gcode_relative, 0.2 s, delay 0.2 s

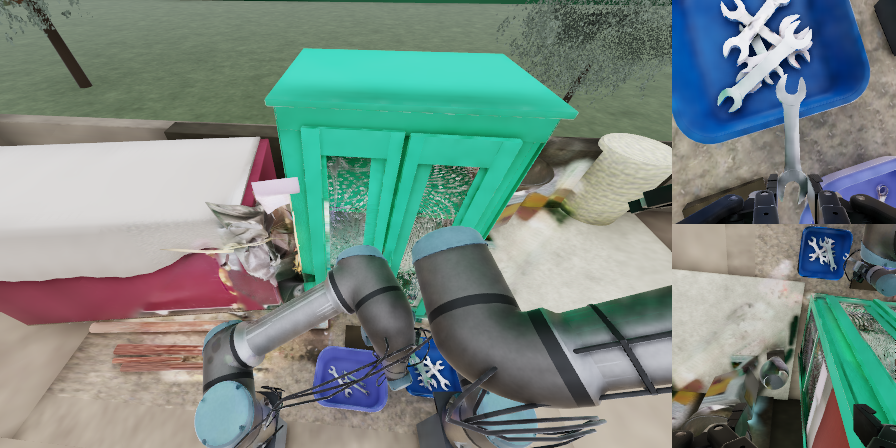R 267 -529 996, 49 -1 -87, -1 100 -2, 88. L 277 -181 134, -9 0 -100, -92 38 8, 28. Camera -83 63 1327, 68 0 -73, 0 -100 0

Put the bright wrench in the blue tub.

T1 G91 G1 X0.0 Y0.0 Z0.0 A0.0 B0.0 C0.0 S87.6
T2 G91 G1 X1.0 Y-21.9 Z-26.0 A0.0 B0.0 C0.0 S0.0
